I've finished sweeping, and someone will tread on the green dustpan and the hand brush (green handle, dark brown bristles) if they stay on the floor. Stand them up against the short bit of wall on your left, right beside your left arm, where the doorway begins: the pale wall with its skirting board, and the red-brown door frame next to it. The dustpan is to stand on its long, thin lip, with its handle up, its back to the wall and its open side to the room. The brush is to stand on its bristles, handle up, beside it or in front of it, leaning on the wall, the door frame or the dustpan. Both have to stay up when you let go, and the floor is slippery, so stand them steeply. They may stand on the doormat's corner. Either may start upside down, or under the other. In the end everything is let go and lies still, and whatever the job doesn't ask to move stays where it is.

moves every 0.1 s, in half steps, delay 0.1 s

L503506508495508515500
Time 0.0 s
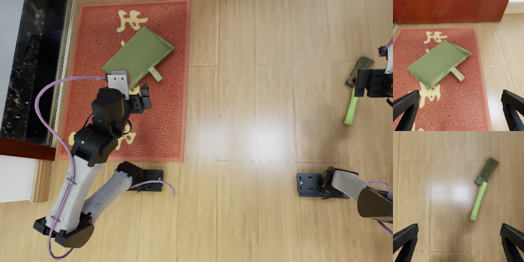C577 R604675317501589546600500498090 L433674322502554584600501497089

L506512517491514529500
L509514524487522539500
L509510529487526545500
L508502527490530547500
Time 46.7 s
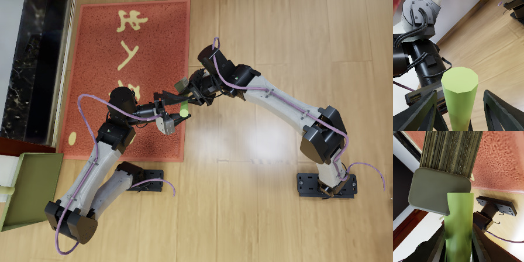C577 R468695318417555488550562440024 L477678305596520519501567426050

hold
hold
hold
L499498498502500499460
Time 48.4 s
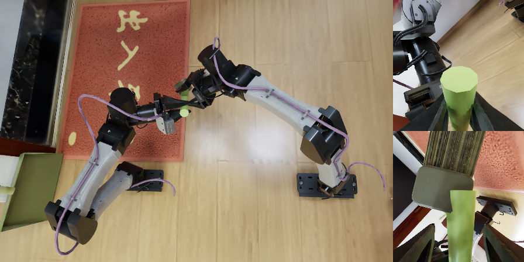C577 R468694317417554488550563440053 L477679305596520520501567425022

R498506501
R498508501
R498506501
R525490505 L499496503
R550474509 L496496506502498499490
R572460510 L495498508
R565460508 L495498508
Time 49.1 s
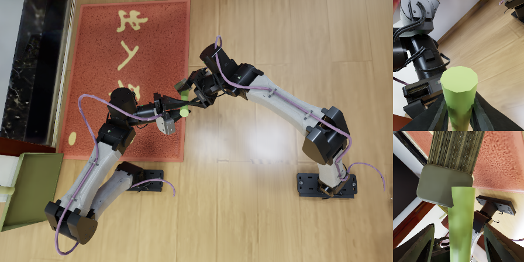C577 R473692319417555489549563440053 L477679305596521520501567425022

R554468501 L476498528497484499490
R541486491495496498500 L455500551494472500490
R532498488492496496500 L451500557494468500490
R521504488492496496500 L444502557491466499490
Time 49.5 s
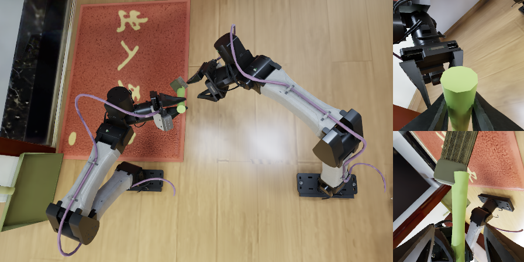C577 R479686320416553490548565441053 L473679309594521527507566425022

R516504492495498498500 L440500556489464498490
R510504492 L440500552489466498490
R508504493 L436502551489464498490
R506502493 L431500551489462498490
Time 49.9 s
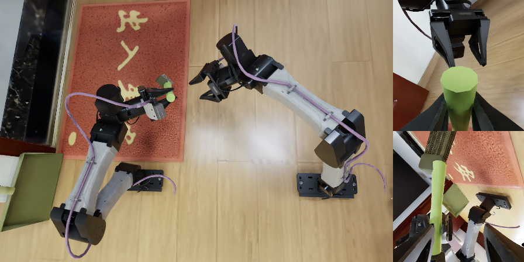C577 R481686320417554489549564441053 L464680318588522543521562424022

R506502493 L436498545490466497490
R507502495 L431498543490464497490
R505500496 L426496542490462497490
R504500499 L429494539492466496490
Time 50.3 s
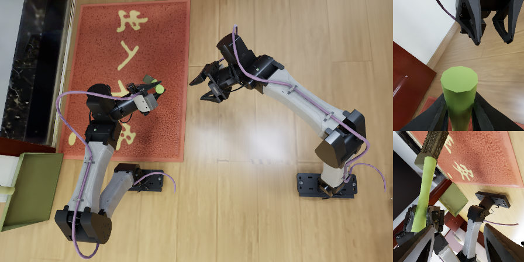C577 R481686319417554488549563440053 L452681325577525559537557427022

L424494537492464496490
L419492534492462495490
L426490530494466496490
L422490527493464494490
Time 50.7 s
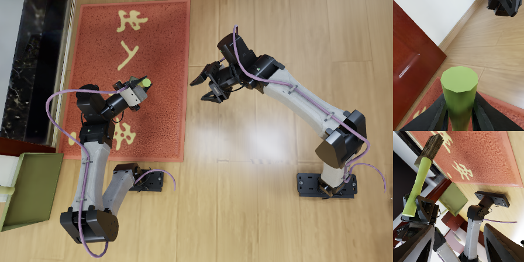C577 R481686319417554488550563440053 L441682330567527570550553432022

L417490524493462494490
L422490520494466496490
L419488517496464495490
L416488514495462493490
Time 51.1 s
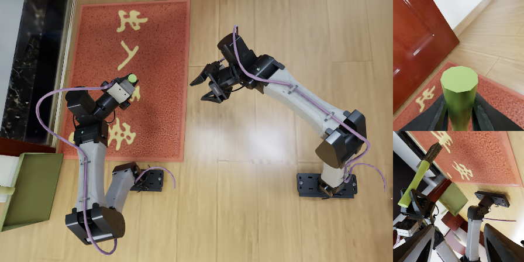C577 R481686319417554488550563440053 L429683333553529580563549440022

L421490512495466493490
L417490507495464493490
L414488504495462493490
L420488502496464495490
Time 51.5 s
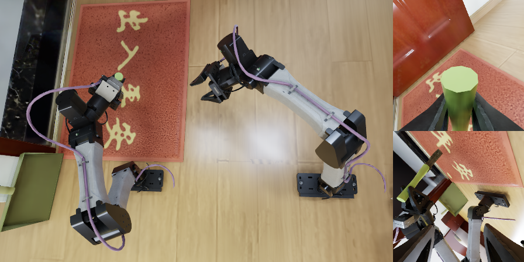C577 R481686319417554488550563440053 L415684334537531588576544453022

L416488497498464494490
L412488494497462492490
L418488492498466494490
L419488487497464492490
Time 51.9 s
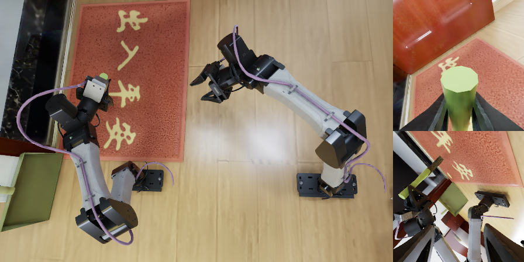C577 R481686319417554488550563440053 L403684334522533592584541465022

L415488484499462492490
L422490484500464494490
L420488479500464494490
L417488473500462494490
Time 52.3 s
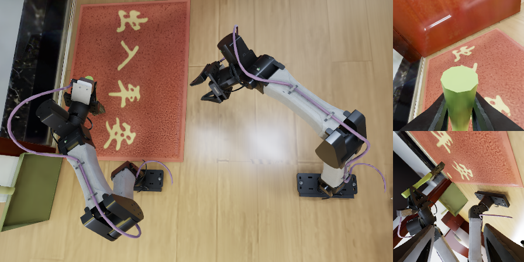C577 R481686319417554488550563440053 L390685331505534594591536482022

L424488473500464494490
L422488469500464494490
L422486463500462494490
L427484463502466493490
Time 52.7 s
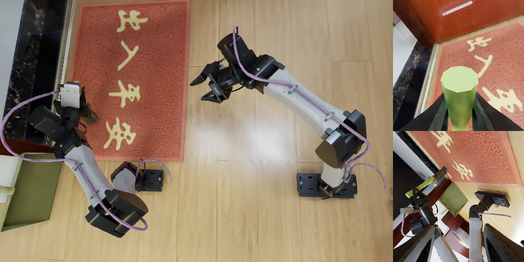C577 R481686319417554488550563440053 L378686326488537592595532500022

L427486459502464493490
L426486455502462493490
L433486459502466495490
L433486452502464495490
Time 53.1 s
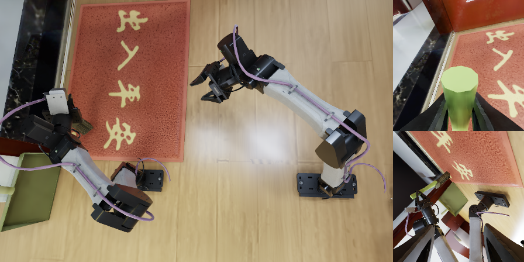C577 R481686319417554488550563440053 L368686320474538589595529515022

L431486447502462495490
L436486449502464495490
L437484445502462495490
L439484439504462494490
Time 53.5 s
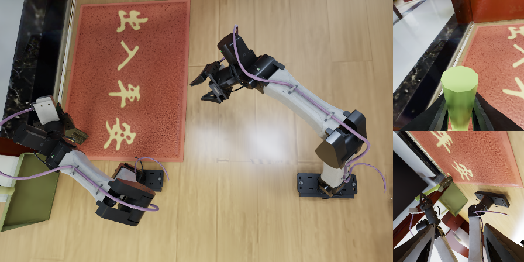C577 R481686319417554488550563440053 L357687311458540582591525534022

L442486442503464497490
L444486435503464497490
L445486433505462496490
L450484435505464496490
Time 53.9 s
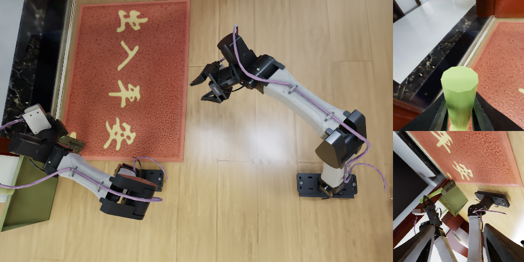C577 R481686319417554488550563440053 L349687301445542573583521551022

L453484432505464496490
L453484426505462496490
L457484431505464496490
L461484425505462496490
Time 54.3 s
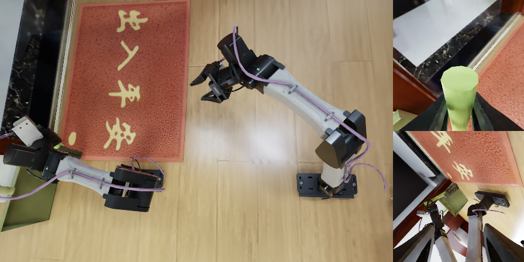C577 R481686319417554488550563440053 L342688290434543561573518566022

L463486422505462496490
L466486425503464497490
L470486424504464499490
L475486426506464498490
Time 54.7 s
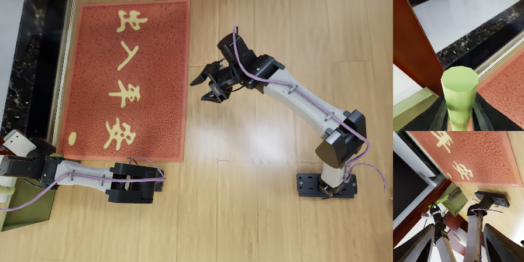C577 R481686319417554488550563440053 L337688279425545549560515578022

L477488425506466498490
L484486444504474499490
L487486454503478501490
L490484461503482501490
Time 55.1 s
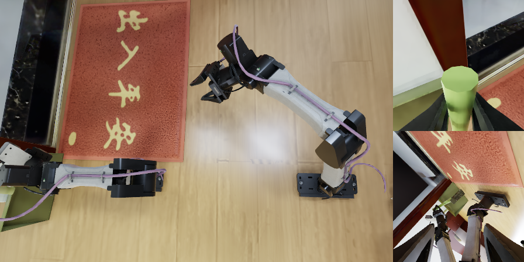C577 R481686319417554488550563440053 L335689270420546539550512586022

L489484459503482503490
L491484463503482503490
L491482469503484503490
L492482473503486503490
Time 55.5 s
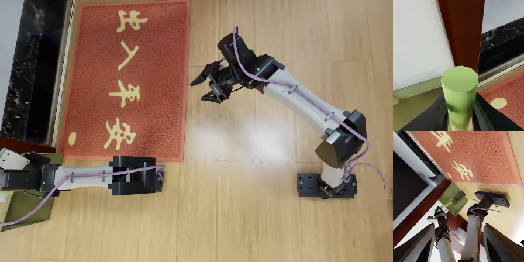C577 R481686319417554488550563440053 L334689265418547533543511590022

L493482470501488504490
L493482470501488504490
L492482473501488504490
L493482481501492504490
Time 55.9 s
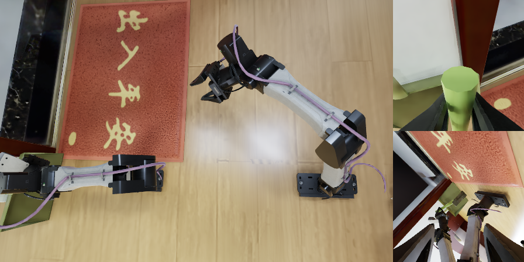C577 R481686319417554488550563440053 L334689261417547530538510592022

L495482487501494504490
L494482489501494504490
L495482491501494504490
L495482491501496504490
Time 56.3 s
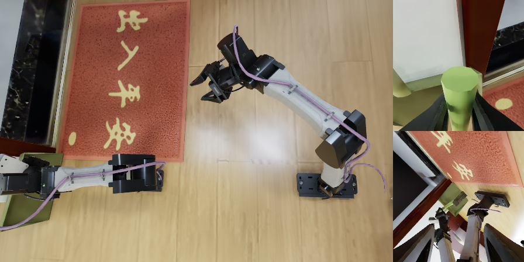C577 R481686319417554488550563440053 L334689261417547529537510592022

L495482491500496504490
L495484493
L498490494
L499496496
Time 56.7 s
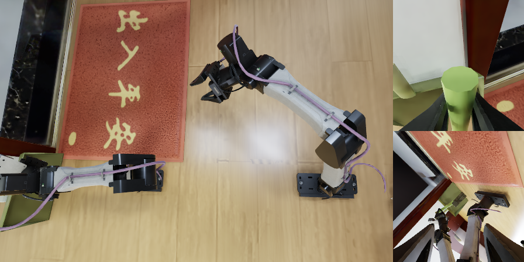C577 R482686319417554488550563440053 L333687260416546528536510593022

hold
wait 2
L481512501
L466522500
L458530501
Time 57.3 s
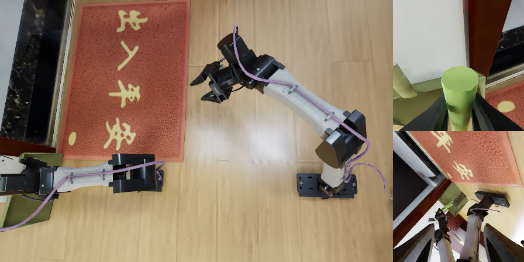C577 R482686319417554488550563440053 L332688260416546527535510593022

L458530503500500500490
L465524502
L471522502
L476518505
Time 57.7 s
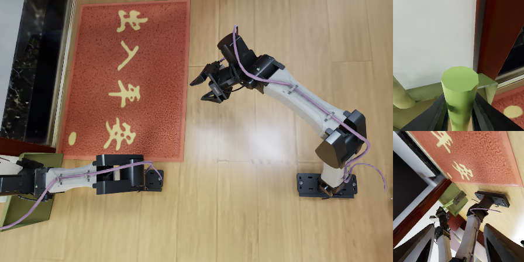C577 R481686319417554488550563440053 L326692259416548526534510593022

L481518505
L486516507
L490516508
L492518507
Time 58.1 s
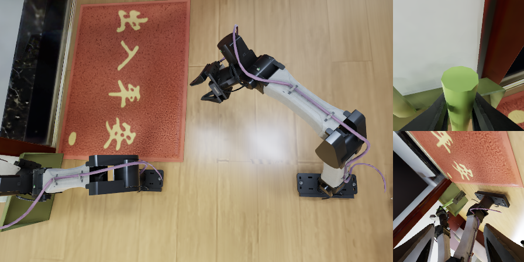C577 R481686319417554488550563440053 L324692258415547526534510594022

L488522509
L486526509
L490524508
L495520510
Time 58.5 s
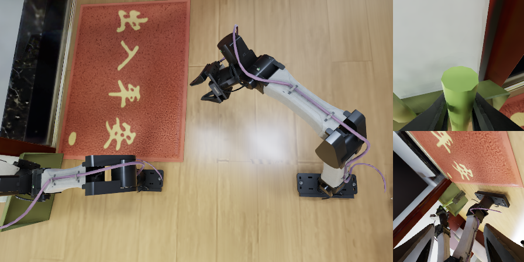C577 R481686319417554488550563440053 L322693258415546525534510594022

L497516510
L500518511
L500518511
L500518511
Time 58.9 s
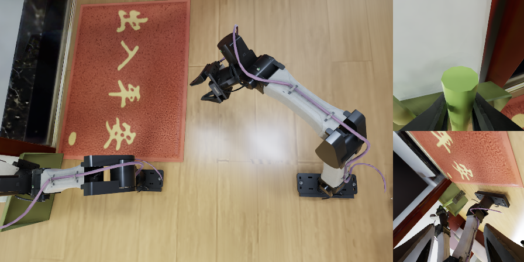C577 R481686319417554488550563440053 L322693258415546525534511594022

L501520508
L502518506
L503512501
L501506502
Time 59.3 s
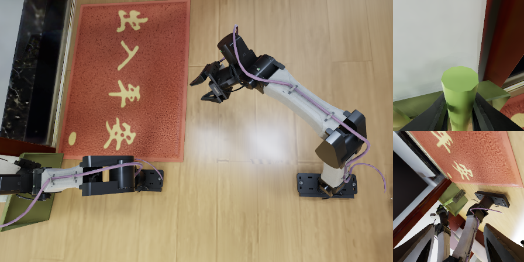C577 R481686319417554488550563440053 L322695259415546526534510593022

L501506502
L501506502
L501506502
L501506502
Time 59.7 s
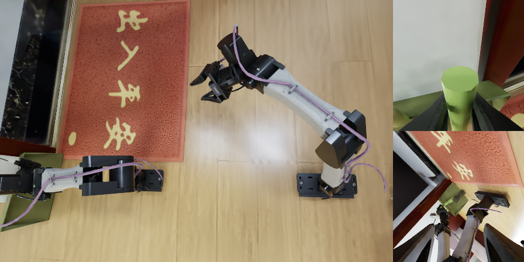C577 R481686319417554488550563440053 L322695259415546526535510593022

L501504502
L501506502
L501504502
L500504500
L500504500
L501504502
L500504500501498497530
L500504500501498497530
L502504499501500497524
L502498495
L504496494
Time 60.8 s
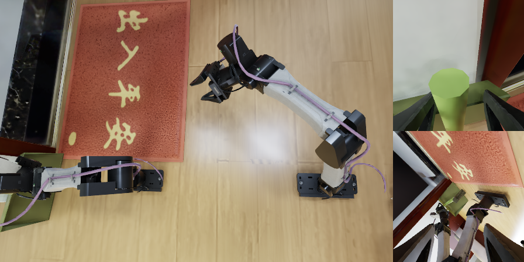C577 R481686319417554488550563440053 L321696260416547527535510593050

L503496497
L529482491
L553470482
L569462479
L567472484
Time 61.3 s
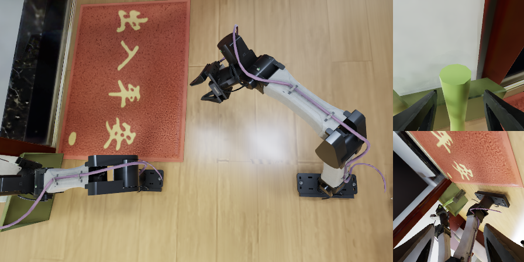C577 R481686319417554488550563440053 L325692258414545525533510594050

L557494494499504492500
L548504497500506489500
L542504497499506492500
L535500498500506494500
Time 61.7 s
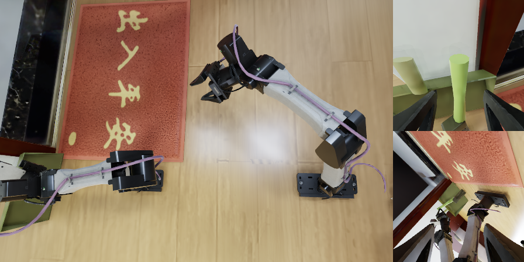C577 R481686319417554488550563440053 L334687255414544525532510594050

L530498500498506494500
L526496501499506496500
L523492500499506496500
L523488500
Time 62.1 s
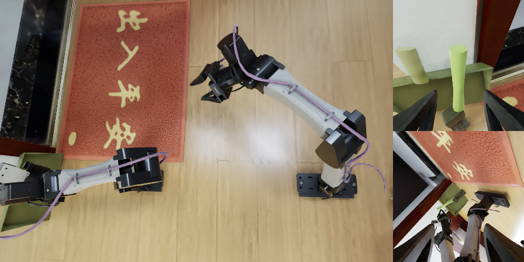C577 R481686319417554488550563440053 L337688254415546525532509594050

L522486501
L516482503498506501500
L510482503497506503500
L506482504497504503500
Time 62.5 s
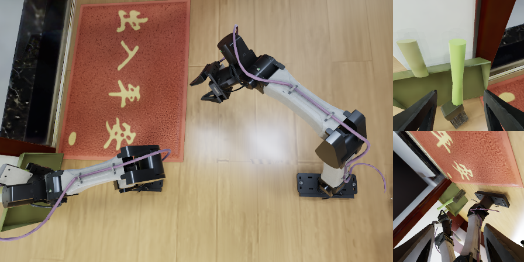C577 R481686319417554488550563440053 L339688254416547525533508594050

L503480503497504503500
L503482503
L503482503
L501484502
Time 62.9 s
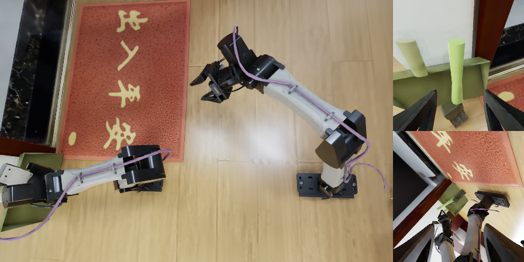C577 R481686319417554488550563440053 L340687254416547526533509594050

L501488502
L501494502
L502498499
hold
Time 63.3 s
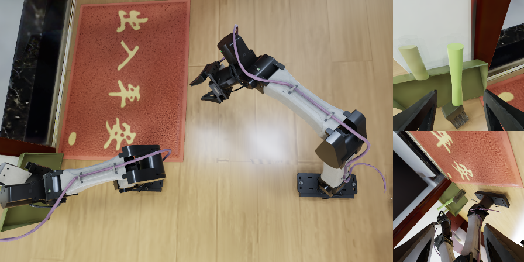C577 R481686319417554488550563440053 L340686254416547526535510593050

hold
hold
hold
hold
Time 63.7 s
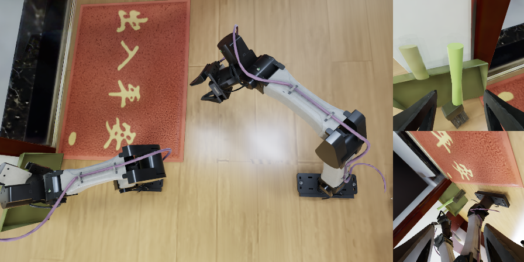C577 R481686319417554488550563440053 L340686254416547526535510593050

hold
hold
hold
hold
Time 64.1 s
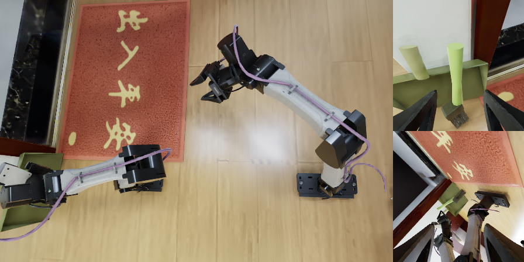C577 R481686319417554488550563440053 L340686254416547526535510593050

hold
hold
hold
hold
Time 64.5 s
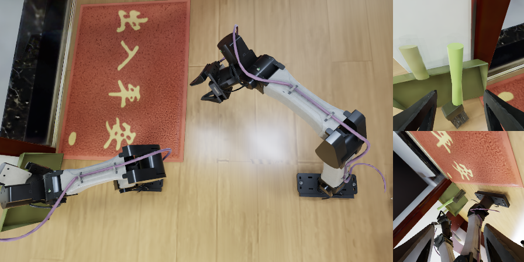C577 R481686319417554488550563440053 L340686254416547526535510593050

hold
